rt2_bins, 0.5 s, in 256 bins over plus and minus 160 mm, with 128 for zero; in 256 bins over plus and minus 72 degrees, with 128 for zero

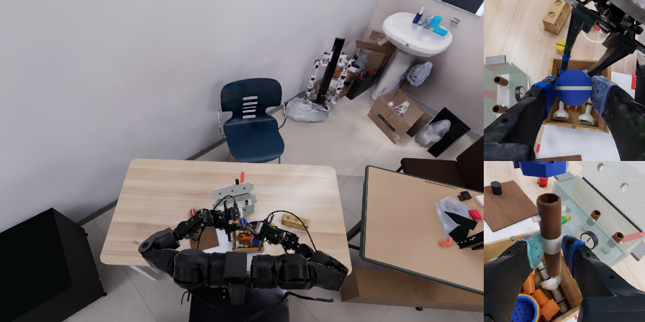R 242 -30 169, 42 84 -34, 90 -36 23, 17. L 232 -1 245, 19 -76 -62, -98 -19 -7, 29. Camera -161 -4 1321, 54 1 -84, 4 -100 1

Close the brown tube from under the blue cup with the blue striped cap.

0 128 128 128 128 128 128 255 130 127 124 129 127 128 255
